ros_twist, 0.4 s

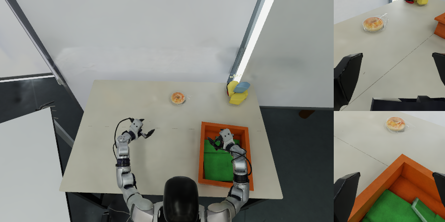R 402 -187 180, 78 49 -39, 55 -83 5, 82. L 447 175 167, 71 -65 -28, -68 -73 -3, 82. Camera -82 47 1122, 55 2 -84, 5 -100 0

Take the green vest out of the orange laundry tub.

right_twist: {linear: {x: -0.018, y: -0.003, z: -0.038}, angular: {x: -0.29, y: 0.10, z: 0.41}}
right_gripper: {position: 0.036}
left_twist: {linear: {x: 0.000, y: 0.000, z: 0.000}, angular: {x: 0.00, y: 0.00, z: 0.00}}
left_gripper: {position: 0.082}
